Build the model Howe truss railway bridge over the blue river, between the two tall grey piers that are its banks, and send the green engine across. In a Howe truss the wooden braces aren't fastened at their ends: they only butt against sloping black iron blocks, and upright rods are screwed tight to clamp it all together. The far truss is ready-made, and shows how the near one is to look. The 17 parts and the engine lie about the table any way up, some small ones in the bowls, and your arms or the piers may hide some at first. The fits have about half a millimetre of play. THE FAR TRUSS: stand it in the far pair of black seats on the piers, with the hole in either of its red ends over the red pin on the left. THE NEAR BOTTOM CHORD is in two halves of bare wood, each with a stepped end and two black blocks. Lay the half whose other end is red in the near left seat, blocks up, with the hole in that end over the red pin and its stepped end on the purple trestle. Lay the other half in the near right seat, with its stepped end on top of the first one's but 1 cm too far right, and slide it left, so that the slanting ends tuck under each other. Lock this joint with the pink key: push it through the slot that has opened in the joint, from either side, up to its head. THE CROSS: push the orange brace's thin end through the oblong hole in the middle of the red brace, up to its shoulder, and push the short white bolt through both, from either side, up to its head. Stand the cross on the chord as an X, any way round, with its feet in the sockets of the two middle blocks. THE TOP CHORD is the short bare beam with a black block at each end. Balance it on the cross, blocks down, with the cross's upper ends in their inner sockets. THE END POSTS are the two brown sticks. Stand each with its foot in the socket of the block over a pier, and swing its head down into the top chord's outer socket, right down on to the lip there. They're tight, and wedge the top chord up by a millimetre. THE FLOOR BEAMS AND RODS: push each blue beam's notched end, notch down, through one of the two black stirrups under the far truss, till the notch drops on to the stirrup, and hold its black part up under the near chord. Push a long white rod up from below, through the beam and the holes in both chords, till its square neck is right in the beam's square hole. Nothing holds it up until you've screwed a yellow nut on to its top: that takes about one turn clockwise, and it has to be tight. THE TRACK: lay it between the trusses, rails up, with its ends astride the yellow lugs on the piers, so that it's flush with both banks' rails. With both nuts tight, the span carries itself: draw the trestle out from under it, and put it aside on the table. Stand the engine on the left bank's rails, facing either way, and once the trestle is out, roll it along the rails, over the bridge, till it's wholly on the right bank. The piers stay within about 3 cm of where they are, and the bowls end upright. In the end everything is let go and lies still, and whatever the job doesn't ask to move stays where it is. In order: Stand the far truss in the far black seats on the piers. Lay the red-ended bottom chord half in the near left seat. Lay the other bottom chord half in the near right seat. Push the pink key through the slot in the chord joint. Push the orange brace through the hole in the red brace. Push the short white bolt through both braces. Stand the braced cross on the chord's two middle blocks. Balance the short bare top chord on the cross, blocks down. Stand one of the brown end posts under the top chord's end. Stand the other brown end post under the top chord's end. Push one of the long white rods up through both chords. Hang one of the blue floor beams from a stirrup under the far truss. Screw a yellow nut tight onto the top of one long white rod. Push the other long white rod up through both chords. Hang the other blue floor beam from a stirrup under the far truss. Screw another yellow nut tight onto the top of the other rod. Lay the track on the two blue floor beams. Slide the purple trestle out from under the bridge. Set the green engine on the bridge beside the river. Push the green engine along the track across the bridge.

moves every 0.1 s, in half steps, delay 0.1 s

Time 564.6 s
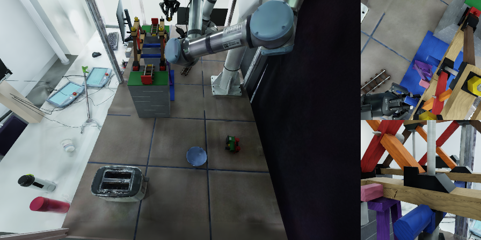C555 R469678547415518451450501587020 L481614532490599503413493452024

L433460598493516484490
L442464583495514486490
L454468567497512488490
L463476552498510492490
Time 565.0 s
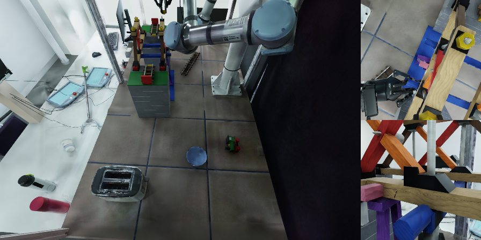C555 R469678547415518451450501587020 L472609545497600501409498459024

L474482535498508494490
L483490523500504496490
L489494513
L494498506
